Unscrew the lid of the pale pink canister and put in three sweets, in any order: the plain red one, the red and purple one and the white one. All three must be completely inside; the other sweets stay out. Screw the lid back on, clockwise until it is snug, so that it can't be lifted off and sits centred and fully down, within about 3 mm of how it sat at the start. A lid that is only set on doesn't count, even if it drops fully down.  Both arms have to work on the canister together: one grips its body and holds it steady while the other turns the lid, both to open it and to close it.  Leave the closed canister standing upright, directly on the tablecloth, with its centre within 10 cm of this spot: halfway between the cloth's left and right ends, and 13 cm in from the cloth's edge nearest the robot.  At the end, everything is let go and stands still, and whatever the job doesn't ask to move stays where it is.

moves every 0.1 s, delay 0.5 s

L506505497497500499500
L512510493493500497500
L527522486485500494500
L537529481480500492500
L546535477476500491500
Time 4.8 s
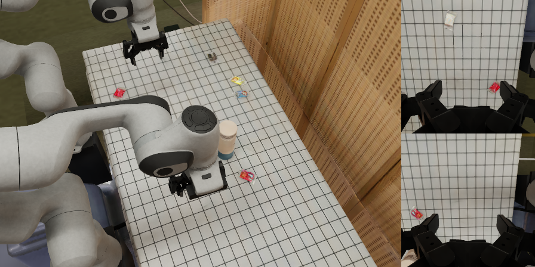C557 R493732357498600501405499469085e381647321 L452733477499600500406499467085e342646440

L549536475474500491500
L551535474473500490500
L551536476474500489500
L551535475474499489500
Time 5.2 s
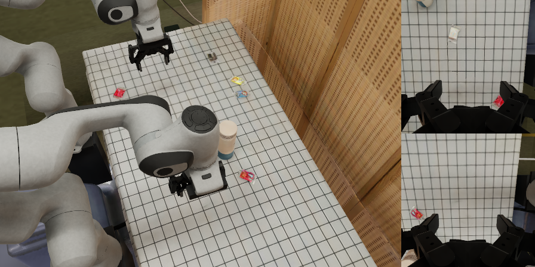C557 R493732357498600501405499469085e381647321 L461741471506598481406499467085e351643446

L551535475473499489500
L551535476473500489500
L551535478474500489500
L547532480476500490500
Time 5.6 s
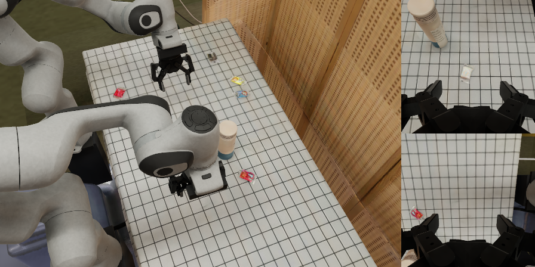C557 R493732357498600501405499469085e381647321 L481756460518582446405499468085e378641456

L544530481478500491500
L531520487484500494500
L521513492490500496500
L509502498496499498500
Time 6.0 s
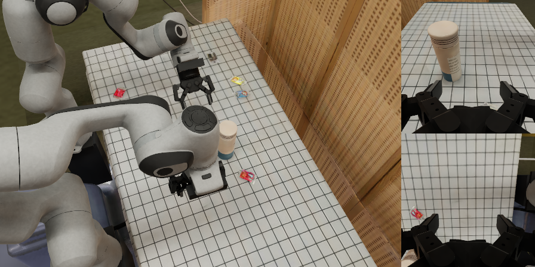C557 R493732357498600501405499469085e381647321 L501771448528551419406499467085e412650459

L503499500
hold
hold
hold
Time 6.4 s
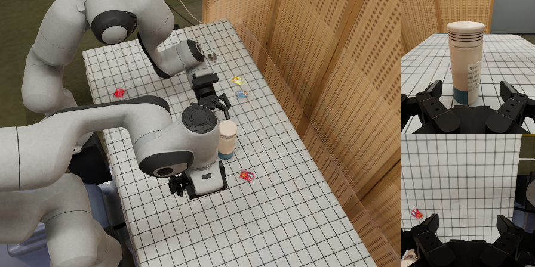C557 R493732357498600501405499469085e381647321 L513781442531527409405500467085e433665463

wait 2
L502501495
L504503491
L508506480
L511509473
L513511470
L514510472
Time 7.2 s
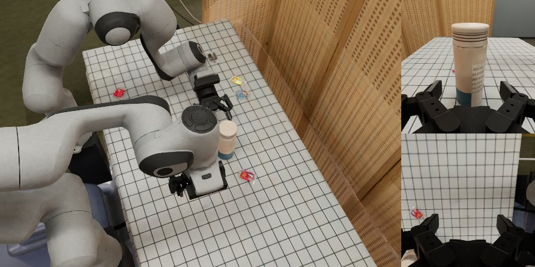C557 R493732357498600501405499469085e381647321 L514781441532526409406500467085e434667463

L510507481
L507505488
L503503496500500500460
L502501500500500500460
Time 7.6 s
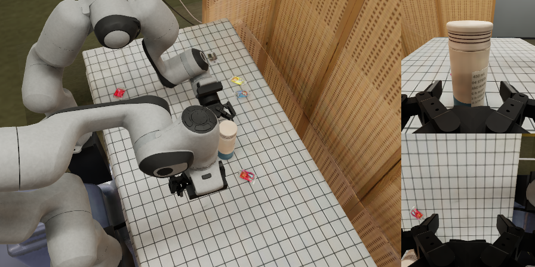C557 R493732357498600501405499469085e381647321 L517783432532526409406500467085e435668461

L501501500500500500460
L501501500500500500460
L501501500500500500460
L500501500500501500460
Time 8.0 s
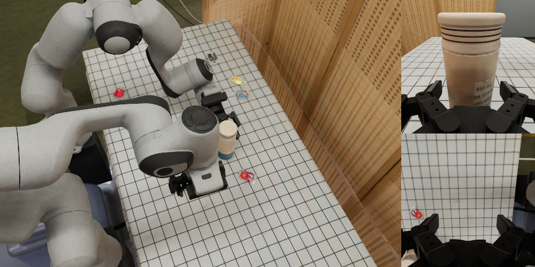C557 R493732357498600501405499469085e381647321 L521786425532526409406500467081e437670458

L501501500500501500460
L500496500500500500460
L498491500
R497502506500503500500 L486484497
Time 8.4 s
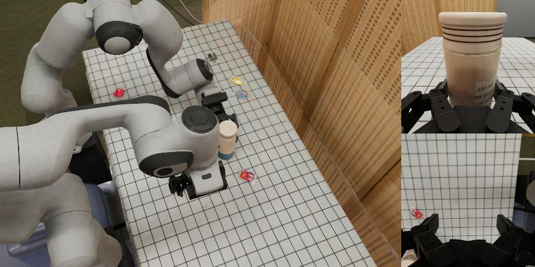C557 R493732357498600501405499469085e381647321 L521786425532526409406500467060e438670458

R494505513500505500500 L474480493
R486511528500510500500 L454486487
R481515537500515499500 L443492484
R476519546499518499500 L436496481
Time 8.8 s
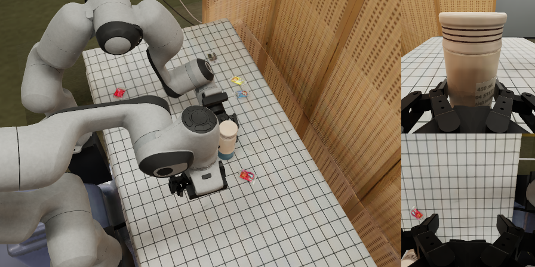C557 R493732357498600501405499469085e381647321 L521785425532526409406500467060e436668458

R475519549500519499500 L437496482
R475520551500520499500 L438496482
R476521551500521499500 L438497482
R475521552499520500500 L450500485
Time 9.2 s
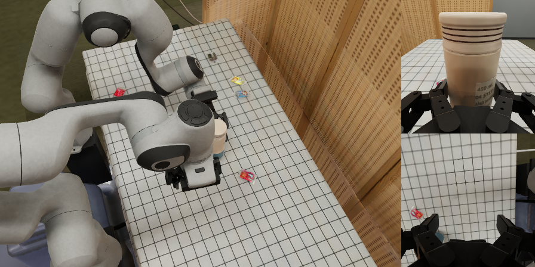C557 R488736367498600501401498483085e381647322 L504780420532526409406500467060e428660457

R475521552500520500500 L461504488
R478518547500518500500 L481510494
R481517542500516499500 L491513496
R487511529500512500500 L500510499
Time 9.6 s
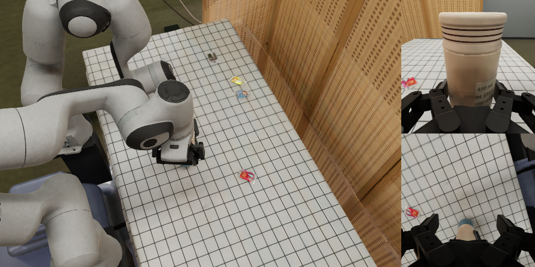C557 R477744388500600500401500514085e381646326 L478780413532526409406500467060e419653456

R492507520500507500500 L501506499
R499502507500503500500
R500501503
hold
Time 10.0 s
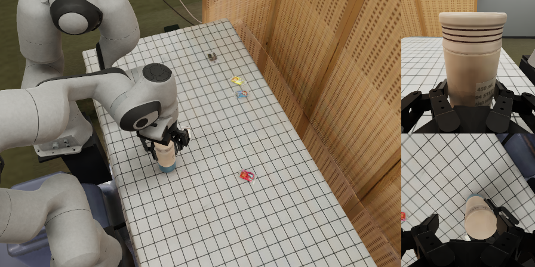C557 R468752408500600500408500540085e386644332 L466784411532527409406500467060e417651456

hold
R501506500
R501512500
R501525501
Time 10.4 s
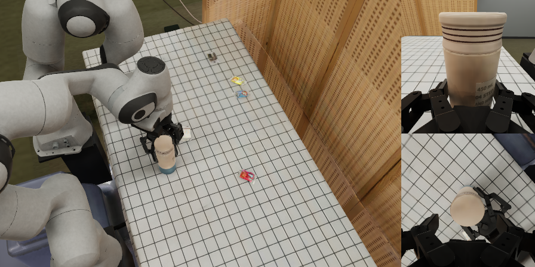C557 R466753413500600500411500546085e389643335 L467786410532526409406500467061e420653456

R501532502
R501527501
R501517501
R501505501500500500460
R500502501500500500460
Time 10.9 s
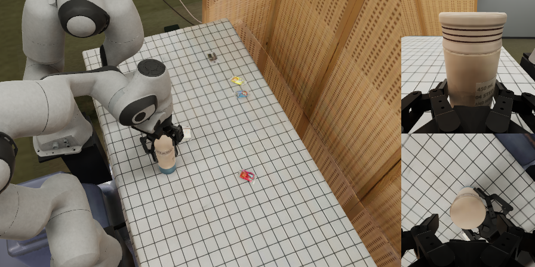C557 R466758413500600500411500546085e391642336 L467786411532526409406500467061e420653456

R501501500500501500460
R501500500500500500460
R500500500500500500460
R500501500500500500460
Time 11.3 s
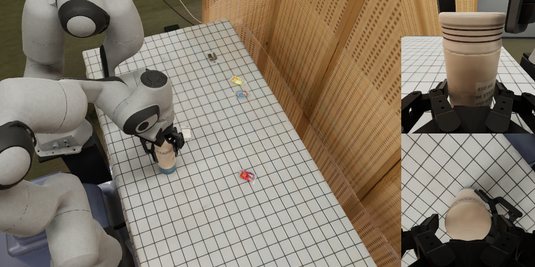C557 R466766413500600500411500546082e397641339 L467786411532526409406500467061e420653456

R500501500500500500460
R500500500500497500460
R500500500500495500490
R500500500500490500490
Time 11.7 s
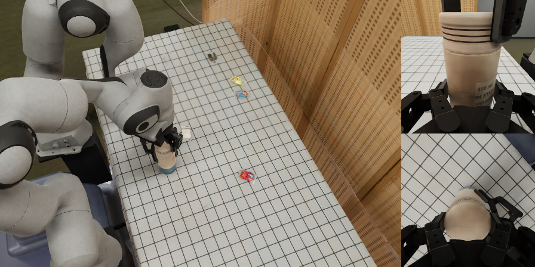C557 R466766413500600500411500546061e397641339 L467786411532526409406500467061e420653456

R500500500500486500490
R500500500500486500490
R500500500500486500490
R500500500500483500490
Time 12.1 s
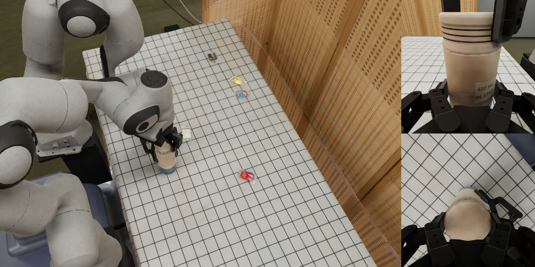C557 R466766413500600500410500543061e397641339 L467786410532526409406500466061e420653456

R500500500500480500490
R500499501500474500490
R500499500500469500490
R500499500501467501490
